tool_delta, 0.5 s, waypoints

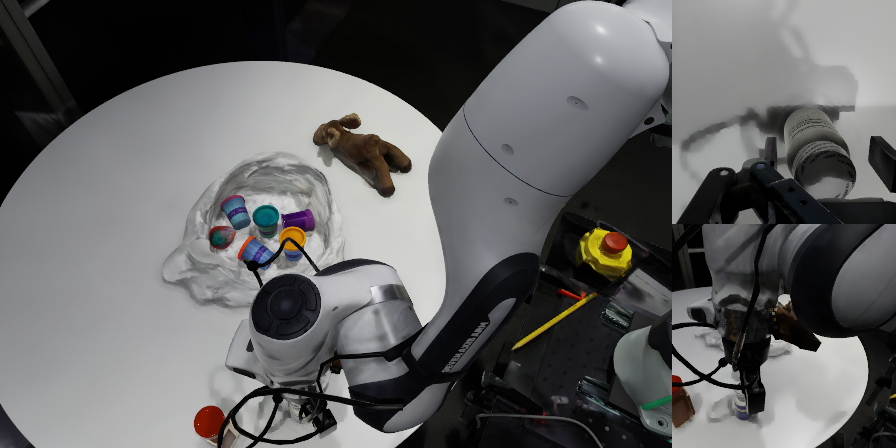R -42 805 207, 2 100 0, 49 -1 -87, 71. Camera 866, 0 84 55, 100 0 0

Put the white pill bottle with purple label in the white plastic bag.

R491498510501498500482
